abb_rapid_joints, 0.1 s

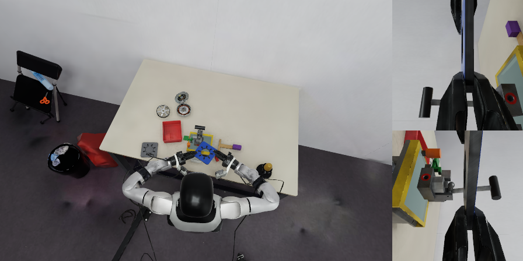R joints -28 -79 48 -13 -25 -25 -23, 289 -79 177, 54 84 0, 0 0 100, 7. L joints -32 64 -46 -14 30 -26 13, 275 20 177, 41 -91 0, 1 0 -100, 7. Camera -149 8 1193, 48 1 -88, 6 -100 2
T_ROB_R: MoveAbsJ [-28.1,-78.6,48.4,-13.4,-25.1,-25.1,-23.4], vmax, fine, tool0;
T_ROB_R: g_MoveTo 6.9;
T_ROB_L: MoveAbsJ [-31.9,64.4,-45.9,-13.8,29.9,-26.0,13.2], vmax, fine, tool0;
T_ROB_L: g_MoveTo 7.0;

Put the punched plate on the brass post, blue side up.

T_ROB_R: MoveAbsJ [-28.2,-78.6,48.3,-13.7,-25.0,-25.1,-23.2], vmax, fine, tool0;
T_ROB_R: g_MoveTo 0.0;
T_ROB_L: MoveAbsJ [-31.9,64.4,-45.9,-13.8,29.9,-25.9,13.1], vmax, fine, tool0;
T_ROB_L: g_MoveTo 30.4;
